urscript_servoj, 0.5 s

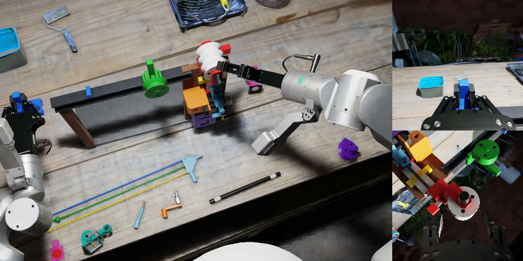R joints 97 72 -69 -117 -11 -15 55, 477 -167 426, 72 47 -51, 3 71 70, 67. L joints -83 73 88 -118 -85 -1 41, 578 280 377, 100 -5 0, -5 -100 -2, 14. Camera 119 34 1067, 37 -12 -92, -31 -95 0
servoj([1.6968, 1.2534, -1.2007, -2.0436, -0.1856, -0.2594, 0.9674]) # right
rq_move(10) # right
servoj([-1.4502, 1.2682, 1.5311, -2.0622, -1.4804, -0.0206, 0.7170]) # left
rq_move(204) # left

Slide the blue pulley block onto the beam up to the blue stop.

rq_move(9) # right
servoj([-1.4561, 1.2262, 1.5215, -2.0752, -1.4873, -0.0171, 0.7732]) # left
rq_move(255) # left
